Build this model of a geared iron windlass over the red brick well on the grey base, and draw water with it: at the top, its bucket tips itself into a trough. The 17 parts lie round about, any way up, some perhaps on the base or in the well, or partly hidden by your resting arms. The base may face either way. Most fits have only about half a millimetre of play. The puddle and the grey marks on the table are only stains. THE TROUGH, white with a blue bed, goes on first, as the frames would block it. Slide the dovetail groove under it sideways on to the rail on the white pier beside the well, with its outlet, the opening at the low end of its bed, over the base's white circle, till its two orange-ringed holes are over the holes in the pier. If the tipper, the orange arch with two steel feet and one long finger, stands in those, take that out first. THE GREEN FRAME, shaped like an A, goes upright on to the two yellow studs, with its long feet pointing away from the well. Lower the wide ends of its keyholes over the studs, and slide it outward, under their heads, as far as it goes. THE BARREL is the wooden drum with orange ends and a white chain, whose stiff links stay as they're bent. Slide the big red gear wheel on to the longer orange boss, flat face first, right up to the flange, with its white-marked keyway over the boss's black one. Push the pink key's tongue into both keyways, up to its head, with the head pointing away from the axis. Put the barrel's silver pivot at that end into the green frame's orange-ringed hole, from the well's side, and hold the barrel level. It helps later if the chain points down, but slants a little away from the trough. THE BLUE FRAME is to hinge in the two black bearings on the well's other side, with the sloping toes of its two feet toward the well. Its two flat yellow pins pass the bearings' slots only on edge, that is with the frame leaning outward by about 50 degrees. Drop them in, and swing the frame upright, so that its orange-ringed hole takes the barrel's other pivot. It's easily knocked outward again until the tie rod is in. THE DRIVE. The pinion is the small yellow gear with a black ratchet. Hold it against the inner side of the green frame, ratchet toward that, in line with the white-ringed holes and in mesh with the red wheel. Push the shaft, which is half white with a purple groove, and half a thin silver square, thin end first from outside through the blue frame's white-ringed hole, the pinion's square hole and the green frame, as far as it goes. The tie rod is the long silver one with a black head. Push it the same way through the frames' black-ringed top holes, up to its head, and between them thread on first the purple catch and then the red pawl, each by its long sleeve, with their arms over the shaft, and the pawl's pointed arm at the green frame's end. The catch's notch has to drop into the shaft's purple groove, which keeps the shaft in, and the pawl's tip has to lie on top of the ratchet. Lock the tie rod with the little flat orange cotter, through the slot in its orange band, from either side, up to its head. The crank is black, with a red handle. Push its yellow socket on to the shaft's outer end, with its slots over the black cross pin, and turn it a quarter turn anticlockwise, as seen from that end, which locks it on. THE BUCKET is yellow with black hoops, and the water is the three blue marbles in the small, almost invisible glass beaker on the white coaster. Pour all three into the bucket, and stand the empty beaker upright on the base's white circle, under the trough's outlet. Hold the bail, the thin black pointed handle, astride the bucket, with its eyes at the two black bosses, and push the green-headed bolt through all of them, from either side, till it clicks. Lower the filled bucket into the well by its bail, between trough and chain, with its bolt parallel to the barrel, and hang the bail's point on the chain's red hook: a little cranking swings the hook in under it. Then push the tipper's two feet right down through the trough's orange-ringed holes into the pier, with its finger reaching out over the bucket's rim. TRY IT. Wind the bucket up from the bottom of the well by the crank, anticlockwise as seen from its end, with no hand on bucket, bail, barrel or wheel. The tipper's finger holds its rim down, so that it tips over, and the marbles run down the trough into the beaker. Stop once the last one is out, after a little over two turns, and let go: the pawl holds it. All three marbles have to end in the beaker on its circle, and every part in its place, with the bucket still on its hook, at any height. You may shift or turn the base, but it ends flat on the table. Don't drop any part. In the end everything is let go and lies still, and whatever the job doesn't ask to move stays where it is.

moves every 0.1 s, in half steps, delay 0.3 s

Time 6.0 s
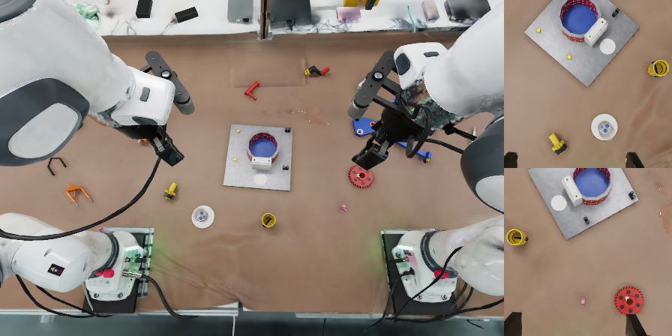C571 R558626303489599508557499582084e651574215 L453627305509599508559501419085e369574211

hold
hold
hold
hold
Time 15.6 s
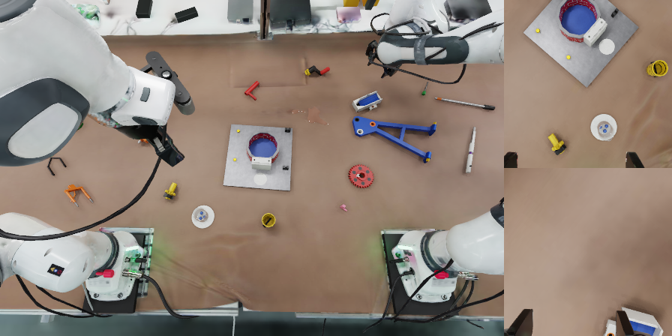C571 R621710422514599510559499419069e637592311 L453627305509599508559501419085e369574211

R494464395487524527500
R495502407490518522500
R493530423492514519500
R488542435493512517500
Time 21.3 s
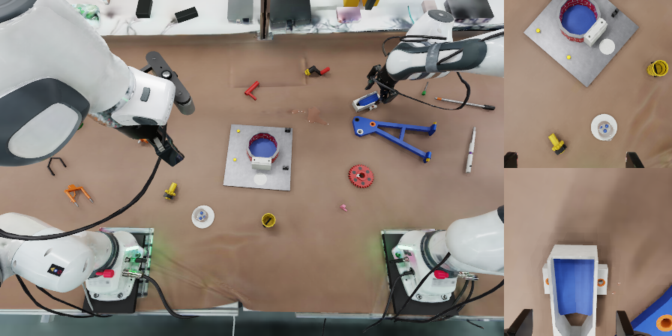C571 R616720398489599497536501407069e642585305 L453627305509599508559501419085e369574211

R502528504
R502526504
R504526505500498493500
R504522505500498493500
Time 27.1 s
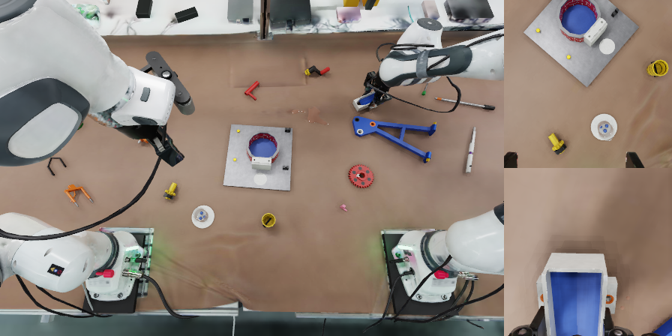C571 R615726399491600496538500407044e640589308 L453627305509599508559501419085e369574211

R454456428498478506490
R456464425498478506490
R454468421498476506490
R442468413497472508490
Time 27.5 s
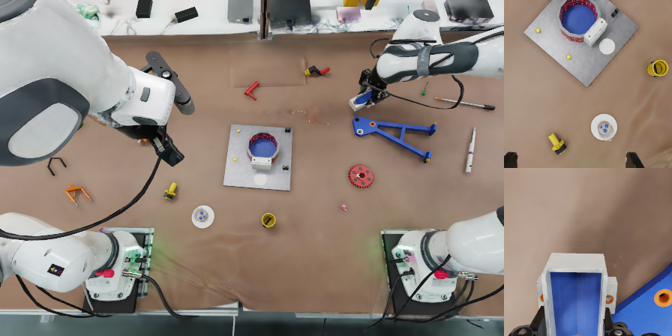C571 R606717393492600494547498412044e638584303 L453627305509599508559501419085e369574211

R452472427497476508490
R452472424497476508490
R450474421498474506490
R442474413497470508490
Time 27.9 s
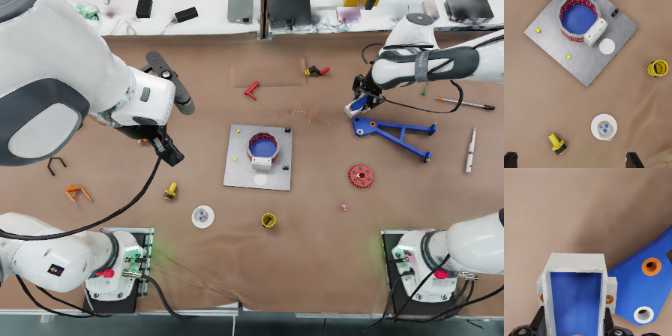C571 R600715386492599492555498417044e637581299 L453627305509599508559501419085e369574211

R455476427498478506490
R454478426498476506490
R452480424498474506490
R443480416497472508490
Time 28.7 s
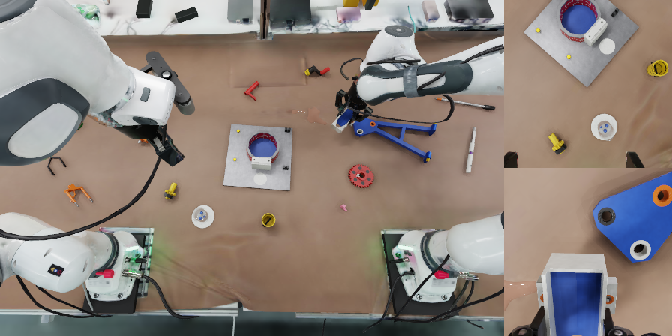C571 R582712368492599486575497434044e632576292 L453627305509599508559501419085e369574211

R457484431498478506490
R455484431498478506490
R453486430498476506490
R443488423498472506490
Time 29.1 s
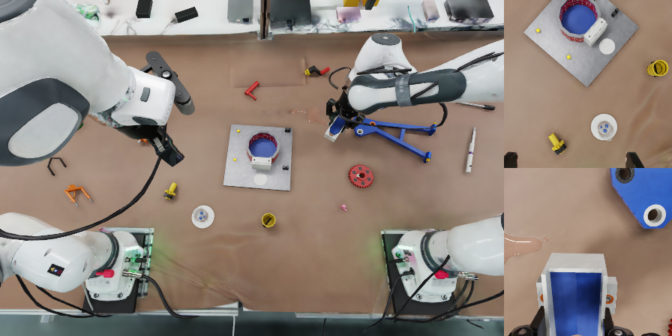C571 R574712359493598484582497444044e630575290 L453627305509599508559501419085e369574211

R457488435498478506490
R454488436498478506490
R452488434497476505490
R442490428496474507490
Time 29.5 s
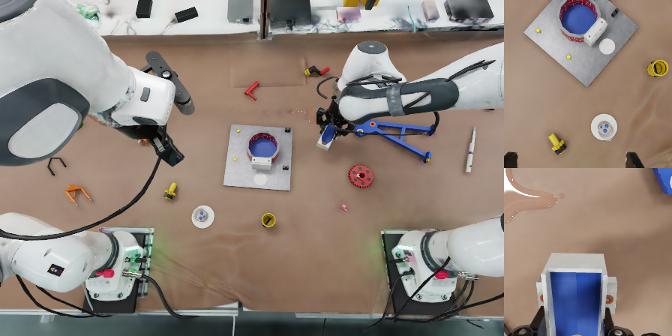C571 R567712352494598482588497452044e628575289 L453627305509599508559501419085e369574211

R455490441497480505490
R450492442497480508490
R445496442496478507490
R434498437496474507490
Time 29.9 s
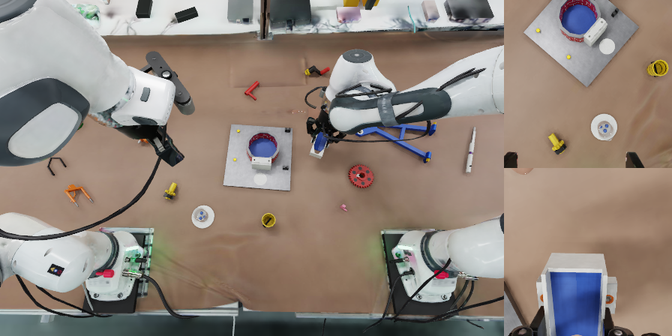C571 R557712343495598480593497464044e625575288 L453627305509599508559501419085e369574211

R424500434496474507490
R416500439496474507490
R431502456494478506490
R434502465494480506490
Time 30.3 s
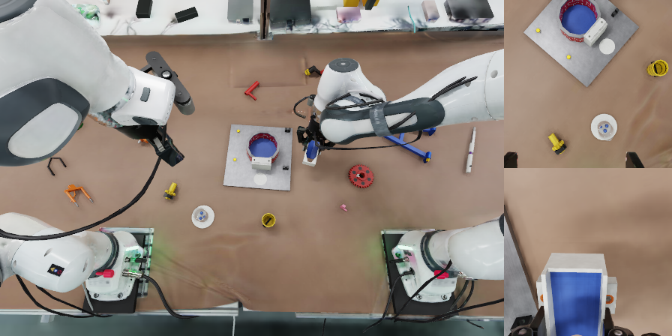C571 R549711335497598479596498473044e622575287 L453627305509599508559501419085e369574211

R441502473495482504490
R443502477495484504490
R447502479497486505490
R453500483498490503490
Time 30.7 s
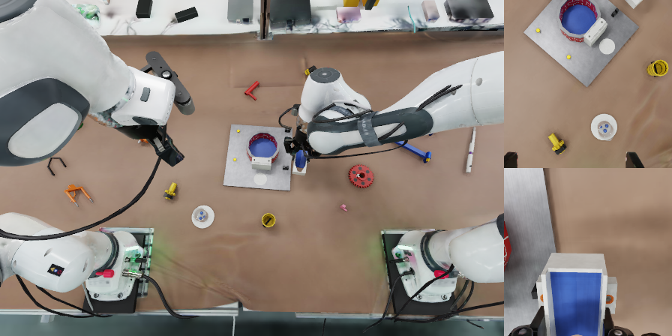C571 R538711327497597477599499483044e619576288 L453627305509599508559501419085e369574211

R461498486498492503490
R467498488496494502490
R475498491496494502490
R476498493
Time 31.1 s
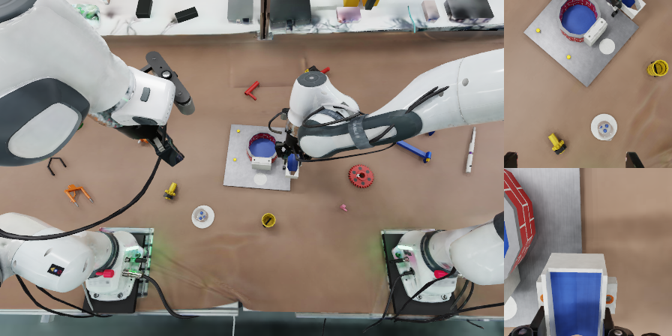C571 R531712324498597476599500489044e616578290 L453627305509599508559501419085e369574211

R476498496
R473498497
R475498498
R479498498
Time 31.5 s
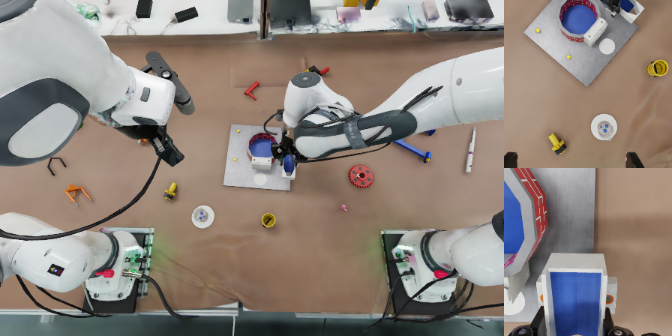C571 R528712324498597475600500492044e615580291 L453627305509599508559501419085e369574211

R485500497
R489500498
R492500497
R495498497
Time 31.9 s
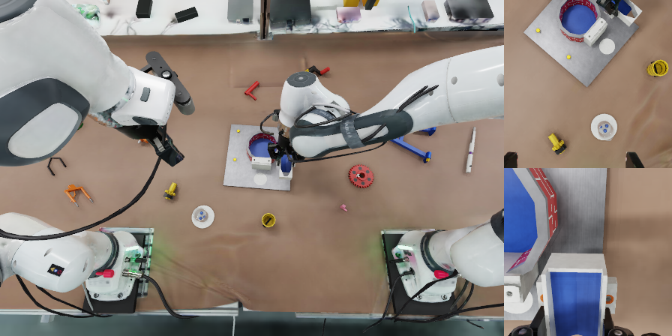C571 R526712324498597475600500492044e614581292 L453627305509599508559501419085e369574211

R495498497
R495498497
R495498497
R495498497
R495498497
R495498497
R495498497
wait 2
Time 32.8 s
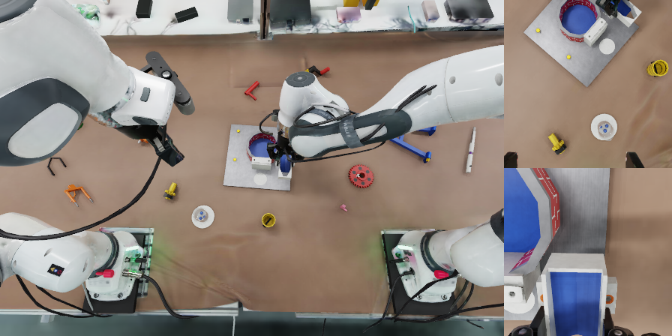C571 R525712324498597474600500492044e614581293 L453627305509599508559501419085e369574211

hold
hold
hold
R499500502
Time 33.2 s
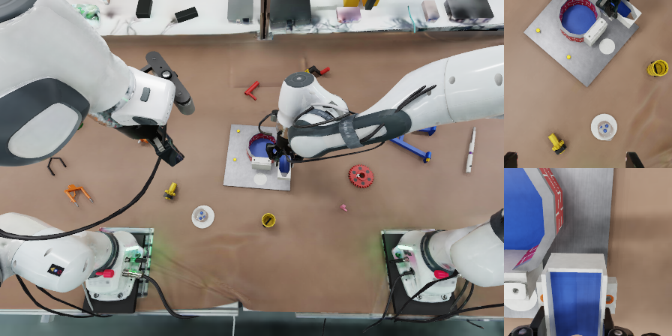C571 R524711323498597474600500493044e614581293 L453627305509599508559501419085e369574211

R496500502
R493500503
R492500502
R491500503
R489502502
R492502502
R496502499
hold
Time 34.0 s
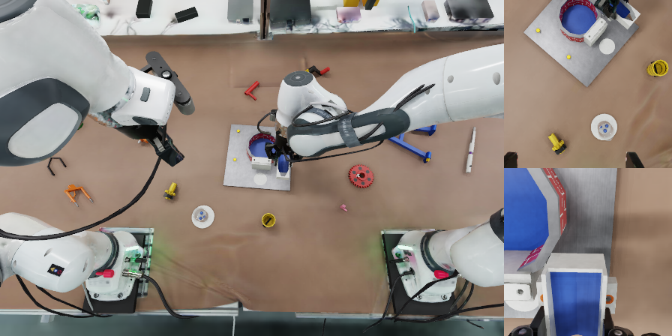C571 R523711323497596474600501492044e613582294 L453627305509599508559501419085e369574211

hold
hold
hold
R496500499
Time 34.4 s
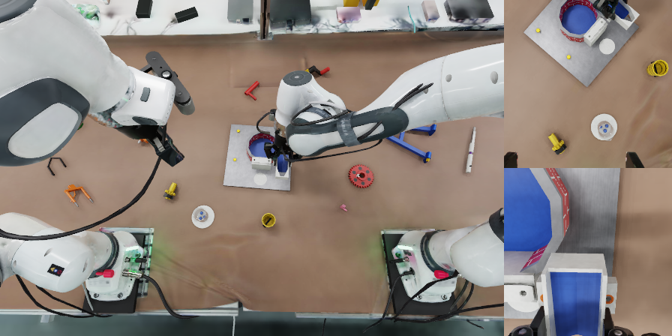C571 R523712324497596474600501492044e613582294 L453627305509599508559501419085e369574211

R494500501
R493500500
R493502503
R493502503
R493502503
R493502503
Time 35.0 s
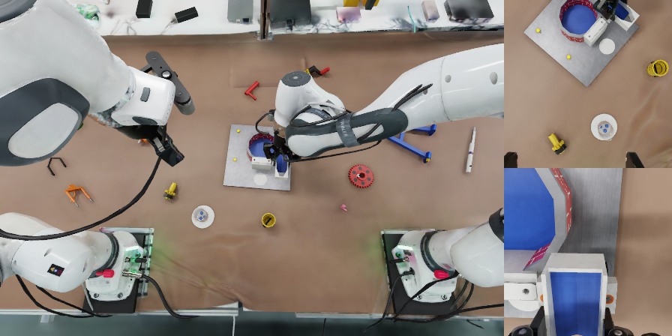C571 R522711323497597474600501492044e613582294 L453627305509599508559501419085e369574211

R493502503
R491502503
R491502503
R491502503
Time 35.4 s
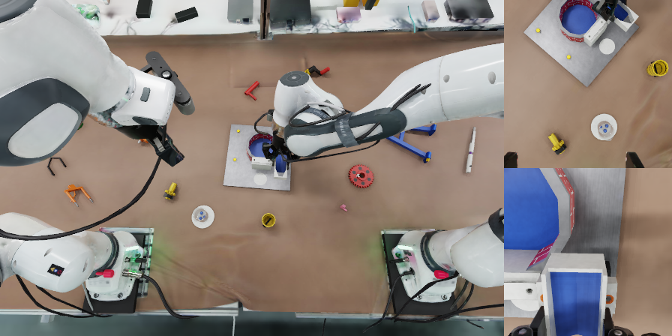C571 R521711323497597474600501493044e612583294 L453627305509599508559501419085e369574211

R491502503
R491502503
R491502503
R491502503
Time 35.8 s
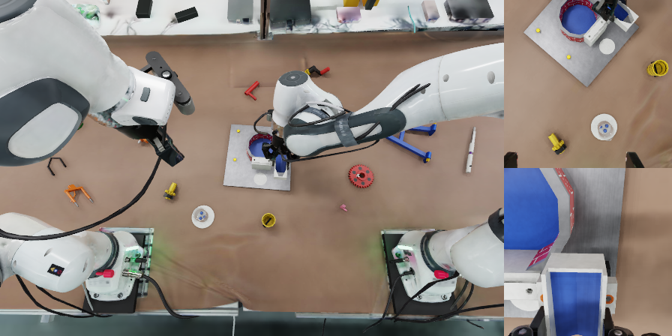C571 R521711323498596474600500493044e612583295 L453627305509599508559501419085e369574211

R494500501
hold
hold
hold
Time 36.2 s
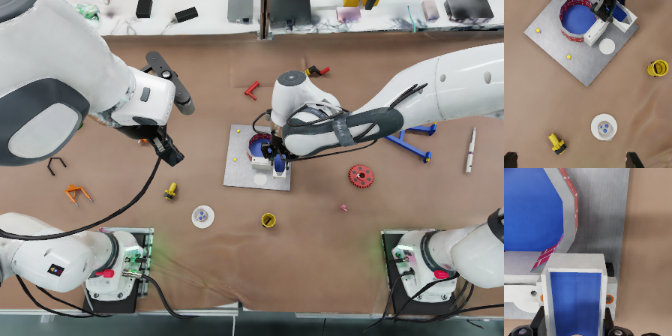C571 R520712324498597474600500493044e611583295 L453627305509599508559501419085e369574211

R503500499
R503500499
R503500499
R503500499
R503500499
R503500499
R503500499
R497500501
R490500501
R484500502
R477500502
R472500503
R469500503
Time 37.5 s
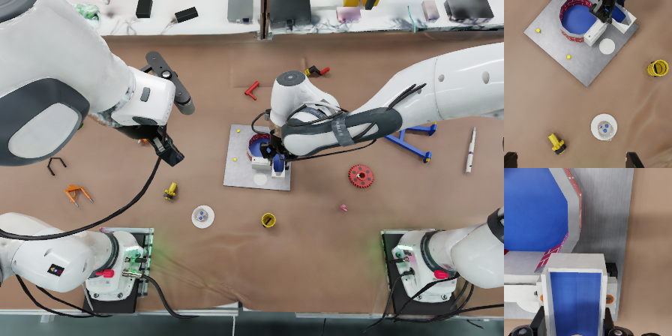C571 R519712324498597474600500493044e611584295 L453627305509599508559501419085e369574211

R467500502
R467500502
R469500503
R472500503
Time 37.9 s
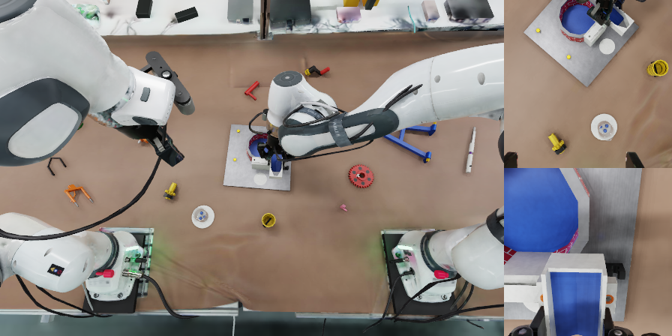C571 R517712324497597475600501492044e610584296 L453627305509599508559501419085e369574211

R472500503
R474500502
R474500502
R476500503
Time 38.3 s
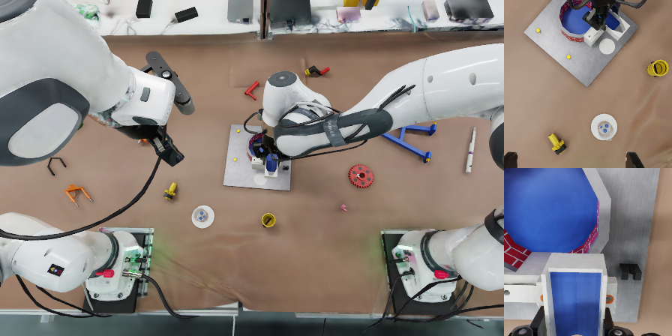C571 R513712325496597475600502492044e608586297 L453627305509599508559501419085e369574211

R474500502
R474500502
R480500501
R482500502
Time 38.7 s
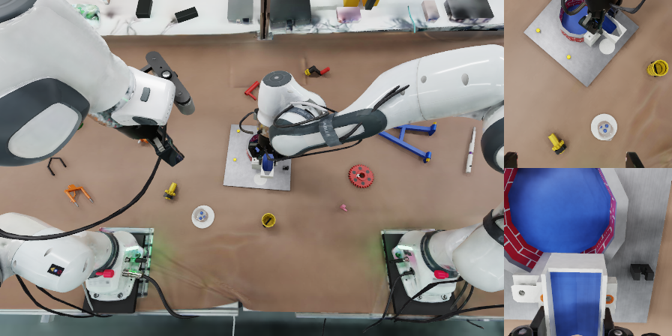C571 R509712325496597475600502492044e606588298 L453627305509599508559501419085e369574211

R480500501
R483500501
R484500502
R484500502
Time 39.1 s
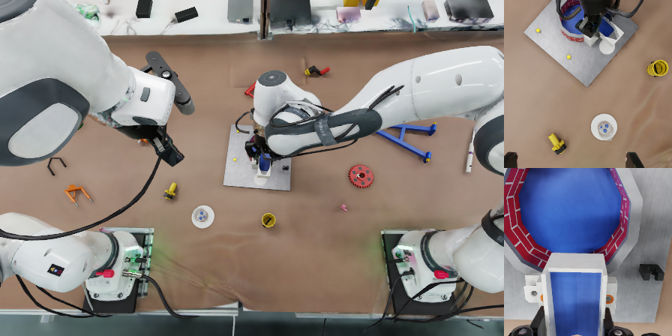C571 R507712325496597475600502492044e605589298 L453627305509599508559501419085e369574211

R489500502
R492500502
R494500501
hold
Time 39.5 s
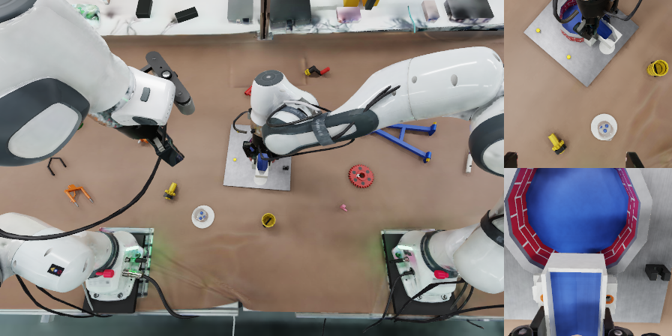C571 R505712325496597475600502492044e603590299 L453627305509599508559501419085e369574211

hold
hold
hold
hold
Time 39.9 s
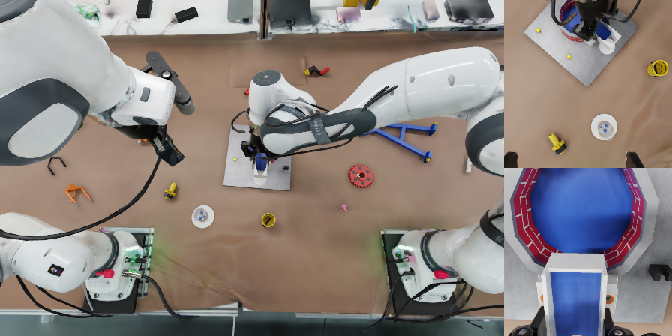C571 R504712325497597475600501492044e603591299 L453627305509599508559501419085e369574211

hold
hold
hold
hold
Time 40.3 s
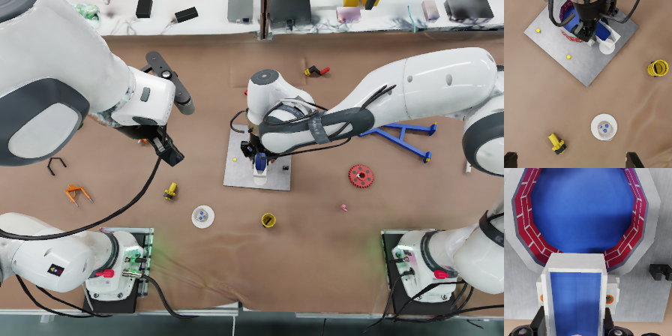C571 R504712325498597474600500493044e602592300 L453627305509599508559501419085e369574211

hold
R503500499
R506498499
R506498499
R506498499
R506498499
R506498499
R506498499
R506498499
R506498499
R506498499
R504498501
R503498499
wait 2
R503500499503500499514
R503500499503500499514
R503498499503500499514
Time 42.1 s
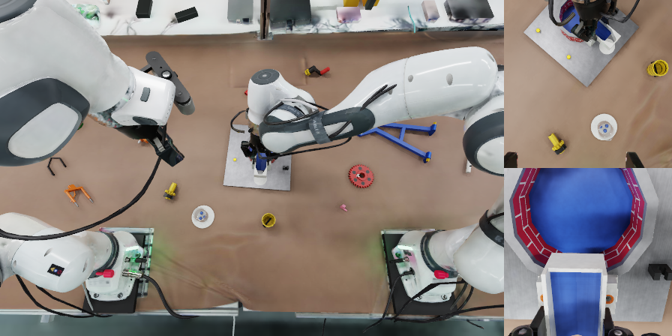C571 R504712325498596474600500492044e602592300 L453627305509599508559501419085e369574211

R503498499502502501510
hold
hold
hold
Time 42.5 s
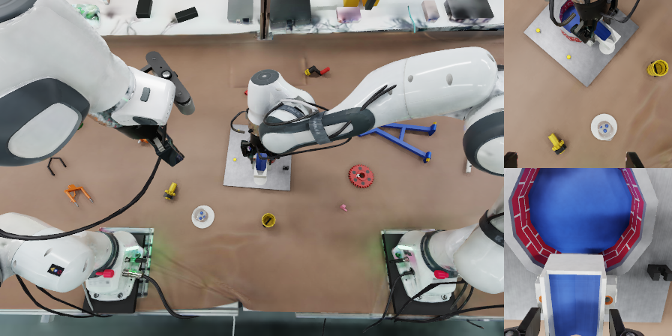C571 R504712325498597474600500493058e602592300 L453627305509599508559501419085e369574211

R498498499
R497498498
R496498499
R496500499
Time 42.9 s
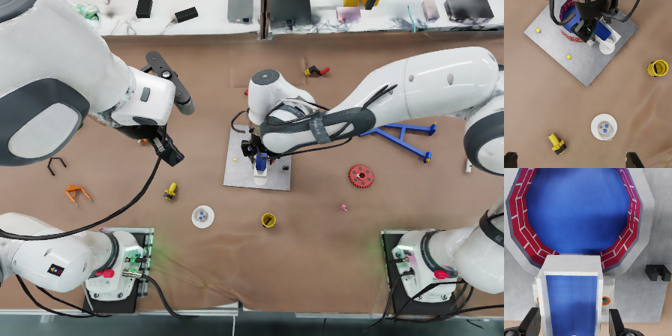C571 R505712326498597474600500492058e603592300 L453627305509599508559501419085e369574211

R493500500
R493500500
R493500500
R493500500
R493500500
R494500498
R496502499
hold
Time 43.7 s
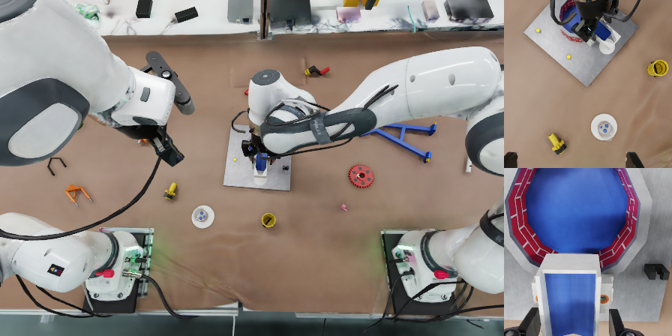C571 R505712325498597475600500492058e603591299 L453627305509599508559501419085e369574211

hold
hold
R498480503 L477510513500494500500
R499460509 L454518525499486502500
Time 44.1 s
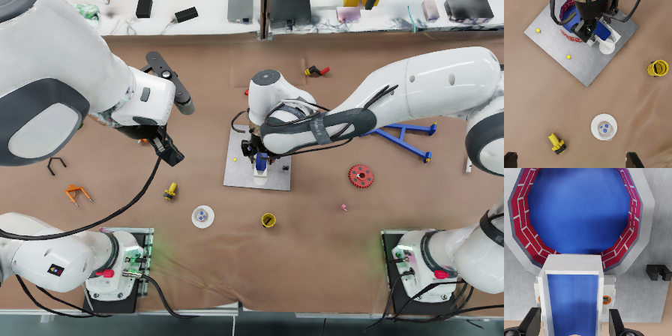C571 R504712326497597475600501492058e603591299 L453627305509599508559501419085e369574211

R499448512 L429528537499478502500
R502440511 L412536542499472502500
R503440509 L402540545502470501500
R504456505494498498500 L420530533503478502500
R502458501496496499500 L418528532508478503500
R503460499499494502500 L414528531508476503500
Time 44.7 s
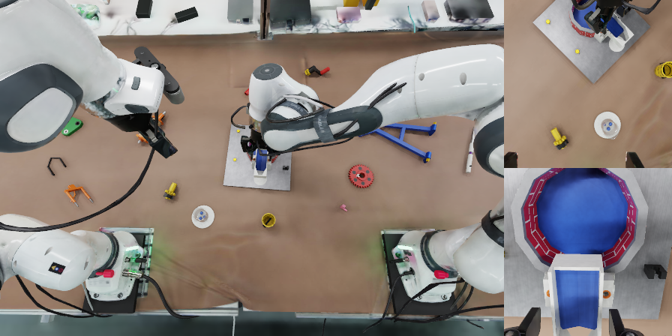C571 R504706328496597477600502491058e604589297 L446630310509599505566498425085e370573211

R501454498501494503500 L403532536509472504500
R504460498501494503500 L415528530508476503500
R509456494506490506500 L414528531508476503500
R515456488511488509500 L410530534508474503500
